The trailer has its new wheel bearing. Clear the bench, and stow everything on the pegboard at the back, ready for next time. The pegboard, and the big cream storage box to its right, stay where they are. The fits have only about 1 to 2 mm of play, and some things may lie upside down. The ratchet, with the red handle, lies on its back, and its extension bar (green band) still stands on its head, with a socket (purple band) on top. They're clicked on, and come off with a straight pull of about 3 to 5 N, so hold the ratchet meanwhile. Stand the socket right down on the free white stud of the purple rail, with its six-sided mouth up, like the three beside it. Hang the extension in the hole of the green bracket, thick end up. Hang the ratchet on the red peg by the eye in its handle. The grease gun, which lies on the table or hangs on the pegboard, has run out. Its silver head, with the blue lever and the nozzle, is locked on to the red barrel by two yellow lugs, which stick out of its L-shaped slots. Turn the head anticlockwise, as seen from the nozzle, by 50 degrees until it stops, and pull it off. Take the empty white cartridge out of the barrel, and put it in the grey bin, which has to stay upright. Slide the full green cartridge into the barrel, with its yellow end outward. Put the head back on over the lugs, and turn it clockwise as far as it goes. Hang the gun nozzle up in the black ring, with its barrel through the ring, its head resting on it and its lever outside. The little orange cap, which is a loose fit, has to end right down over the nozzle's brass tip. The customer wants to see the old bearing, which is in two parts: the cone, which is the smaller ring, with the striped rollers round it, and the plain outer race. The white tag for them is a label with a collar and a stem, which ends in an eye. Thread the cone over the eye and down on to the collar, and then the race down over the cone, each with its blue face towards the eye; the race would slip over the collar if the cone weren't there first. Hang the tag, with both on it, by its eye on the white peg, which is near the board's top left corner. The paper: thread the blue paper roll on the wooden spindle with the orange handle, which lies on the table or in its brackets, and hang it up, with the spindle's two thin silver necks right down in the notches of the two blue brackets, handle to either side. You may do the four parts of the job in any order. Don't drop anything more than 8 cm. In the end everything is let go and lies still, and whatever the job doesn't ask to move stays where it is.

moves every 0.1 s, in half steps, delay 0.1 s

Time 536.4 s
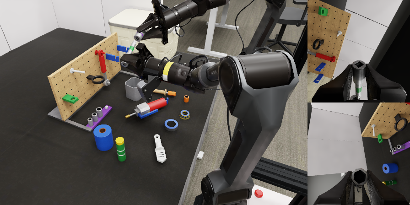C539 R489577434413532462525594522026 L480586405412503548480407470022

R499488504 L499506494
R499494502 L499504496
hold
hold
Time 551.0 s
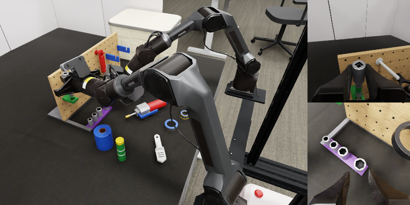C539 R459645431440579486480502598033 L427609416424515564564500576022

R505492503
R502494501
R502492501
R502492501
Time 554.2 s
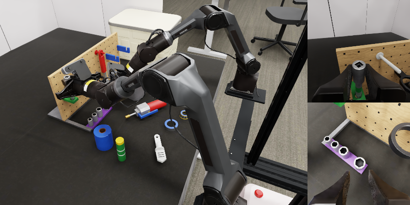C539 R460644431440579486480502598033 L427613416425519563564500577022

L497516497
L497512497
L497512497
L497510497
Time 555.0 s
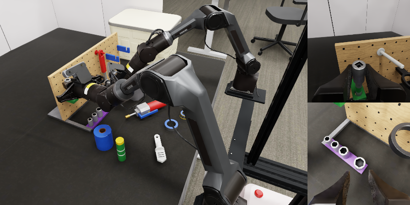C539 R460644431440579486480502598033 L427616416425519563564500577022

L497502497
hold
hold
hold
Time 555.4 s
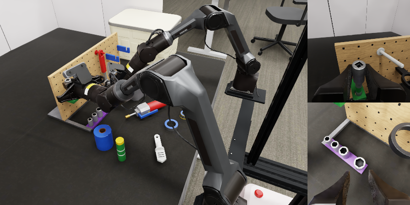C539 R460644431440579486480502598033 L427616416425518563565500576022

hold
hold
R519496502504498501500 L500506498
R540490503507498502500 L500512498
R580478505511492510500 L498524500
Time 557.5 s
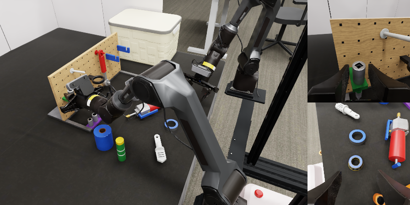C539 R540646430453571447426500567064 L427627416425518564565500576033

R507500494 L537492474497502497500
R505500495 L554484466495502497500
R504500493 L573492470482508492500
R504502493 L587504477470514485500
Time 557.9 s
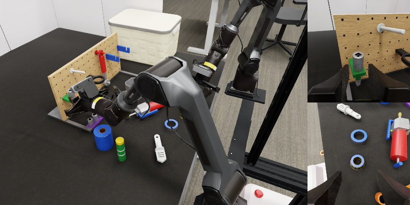C539 R541646429453570447426501567064 L435627410426522563565500576033

R503502495 L603528485453520476521
R503502497 L618548487441526469521
R501502498 L630562476434528467509
L634568465431530463500
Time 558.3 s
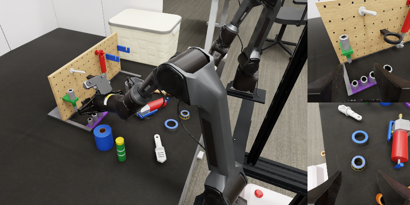C539 R541646429453570446425501567064 L452631407439549562574509566054

L637568452431530463500
L638566441431528463500
L637558429431528463500
L640552423431528463500
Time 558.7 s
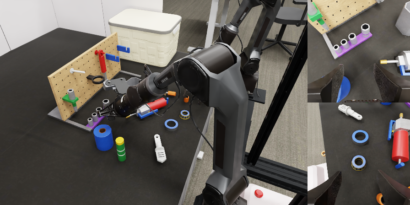C539 R541646429453570446425502566064 L474640399460580546586515549054

L636538415433528461500
L632528408433528463500
L622512402434528465500
L614500404438526466500
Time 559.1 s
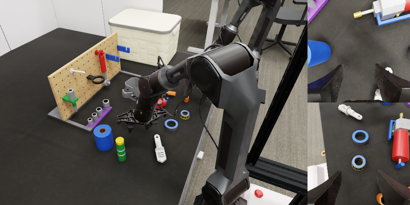C539 R541646429453570446425502566064 L494645385483597517595511531054

L593488416445524470500
L575480426455522474500
L553480448467516481500
L538482464478512487500
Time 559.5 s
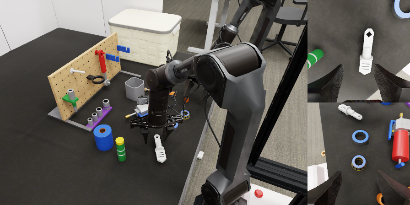C539 R541646429453570446425502566064 L506643373497600492598504519054

L524488480487506491500
L514492490493504496500
L511492495495504497500
L511494495497504497500
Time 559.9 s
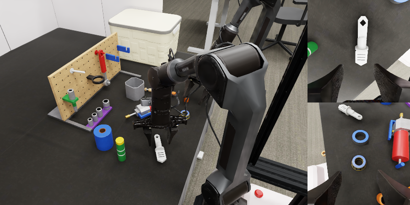C539 R541646429453570446425502566064 L508643371499599488599503517054

L509494496
L509494496
L507494496
L506496499
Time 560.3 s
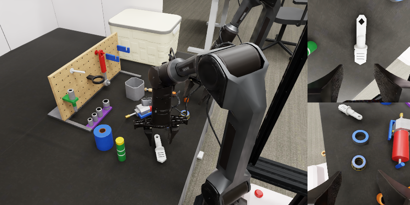C539 R541646429453570446425502566064 L509642370500599487599502516054

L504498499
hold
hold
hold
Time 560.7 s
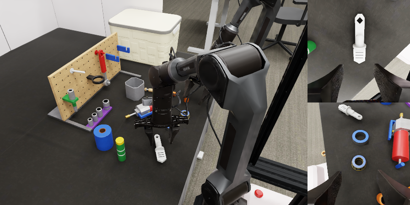C539 R541646429454570446425502566064 L509642370500599487599502515054

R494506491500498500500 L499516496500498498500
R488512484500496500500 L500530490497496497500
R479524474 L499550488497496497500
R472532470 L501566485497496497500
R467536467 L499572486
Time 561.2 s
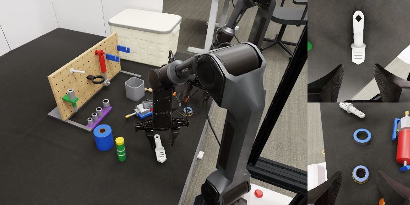C539 R539651426456571445424503565064 L510647369502599485599500516054

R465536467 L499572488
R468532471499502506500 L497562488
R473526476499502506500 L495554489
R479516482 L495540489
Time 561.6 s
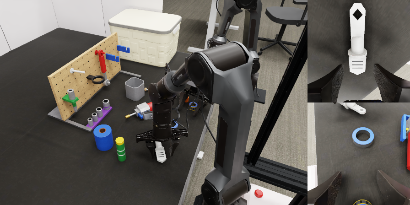C539 R535658421456571446424502565064 L510656368503599486599499516054

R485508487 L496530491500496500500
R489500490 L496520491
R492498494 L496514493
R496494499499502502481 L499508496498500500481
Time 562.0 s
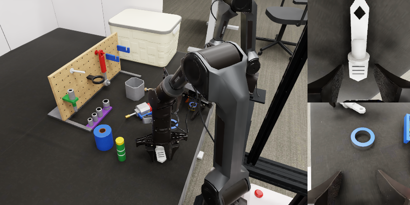C539 R534659420455571446424501565064 L510658367503599486599499517054

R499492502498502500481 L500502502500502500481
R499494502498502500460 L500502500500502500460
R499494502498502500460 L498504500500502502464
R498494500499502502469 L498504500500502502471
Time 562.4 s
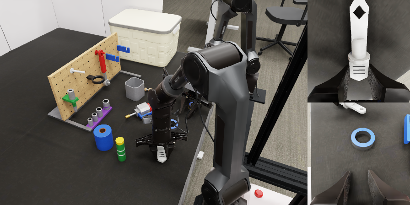C539 R534659420455571445424502565011 L510658367503599486599499517029

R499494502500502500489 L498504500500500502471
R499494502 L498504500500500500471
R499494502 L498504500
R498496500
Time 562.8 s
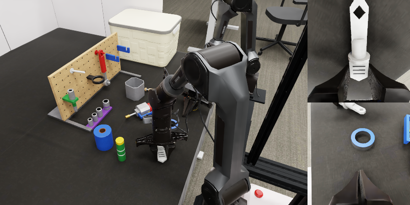C539 R534659420455571446424502565000 L510658367503599486599499516029

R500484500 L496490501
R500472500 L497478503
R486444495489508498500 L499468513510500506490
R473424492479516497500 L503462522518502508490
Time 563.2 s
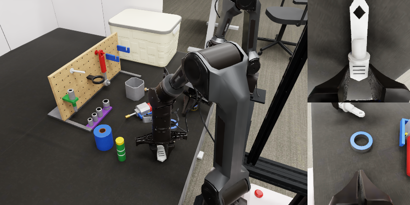C539 R533654420454570445425502566000 L510656368502599488599500516029

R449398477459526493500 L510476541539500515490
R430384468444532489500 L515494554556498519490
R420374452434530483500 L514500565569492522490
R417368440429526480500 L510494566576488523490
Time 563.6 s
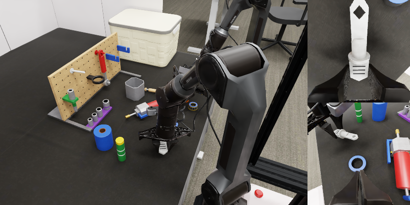C539 R523637415447557437438524574000 L512654375492599513599506515029

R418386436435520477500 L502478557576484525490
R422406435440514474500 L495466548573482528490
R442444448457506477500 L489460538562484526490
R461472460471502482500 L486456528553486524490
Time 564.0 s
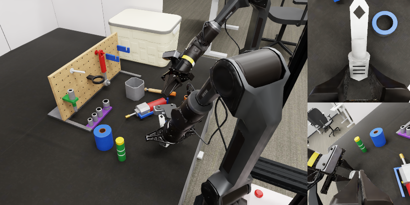C539 R508619406444540427452556568000 L513652383477585548596510527029

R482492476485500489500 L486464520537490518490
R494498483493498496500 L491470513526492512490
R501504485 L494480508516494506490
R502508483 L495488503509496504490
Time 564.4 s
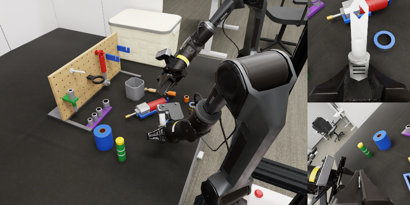C539 R506619404445538426455561565000 L511648385469574560594513532029

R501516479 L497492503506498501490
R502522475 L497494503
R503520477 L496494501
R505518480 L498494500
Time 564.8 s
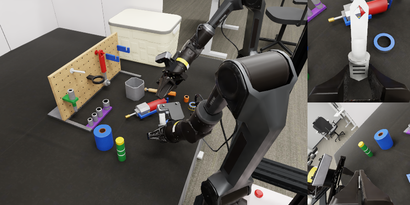C539 R506621402446538425454561564000 L512648385469573561594513532029

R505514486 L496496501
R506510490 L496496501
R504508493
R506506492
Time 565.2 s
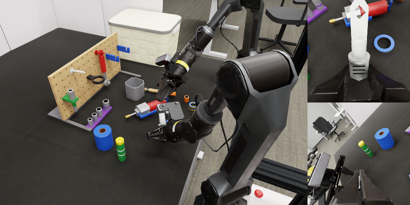C539 R506622401445538425454561564000 L511647385468572561593513533029

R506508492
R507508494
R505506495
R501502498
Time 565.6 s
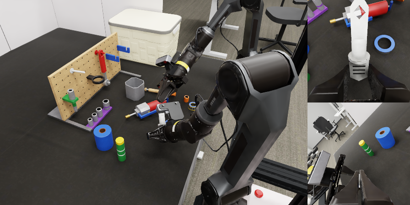C539 R507622400446538425454562564000 L511647386468572561593513533029

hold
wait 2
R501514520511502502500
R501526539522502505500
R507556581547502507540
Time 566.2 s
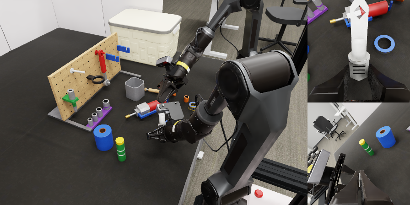C539 R507624401446540426454560565000 L511647386468572561593513533029

R511574619566502511540
R518580642577500512540
R525578650581498511529
R527564635572496509516
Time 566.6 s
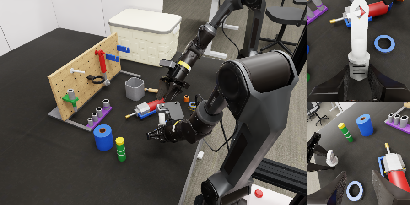C539 R510637420445562444450529582057 L511647386468572561593513533029

R526550621561496506505
R518530588544498504500
R511518563532498503500
R505506538519500503500
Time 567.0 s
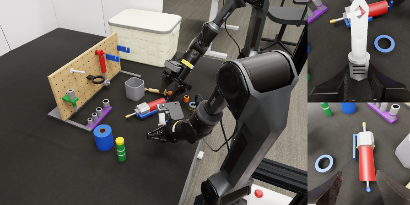C539 R514644435445573460447506585061 L511647386468572561593513533029

R502500524511502503500
R500498516507502502500
R498496515
R498496515
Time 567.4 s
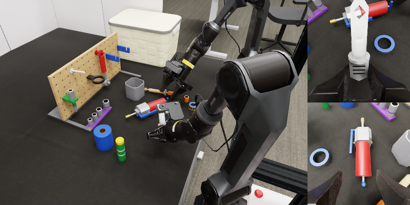C539 R515645436445574462446503584061 L511647386468572561593513533029

R498496515
R499498513
R500498508
hold
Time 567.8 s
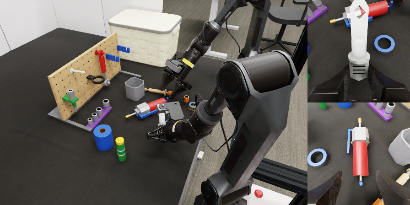C539 R514644438444574464447501585061 L511647386468572561593513533029

hold
hold
hold
R493498504500512498500 L508504506499504504490
